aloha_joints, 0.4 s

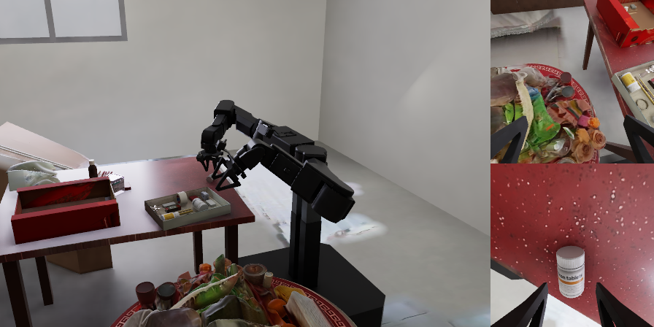R joints -115 77 117 -139 -94 -20 84, 359 -290 70, 0 0 -100, 65 -76 0, 50. L joints 94 -72 -66 132 85 50 -69, 511 291 256, 78 -14 -61, -17 -98 0, 99. Torso joints 204. Base. Camera 904 1555 803, -34 -88 -34, -93 36 0
[1.640, -1.250, -1.144, 2.311, 1.491, 0.876, -1.211, 0.99, -2.009, 1.336, 2.037, -2.419, -1.647, -0.355, 1.463, 0.50, 0.204, 0.000, 0.000, 0.000]

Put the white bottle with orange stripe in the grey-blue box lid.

[1.640, -1.250, -1.144, 2.311, 1.491, 0.876, -1.211, 0.99, -1.939, 1.336, 2.079, -2.424, -1.555, -0.342, 1.382, 0.52, 0.204, 0.000, 0.000, 0.000]
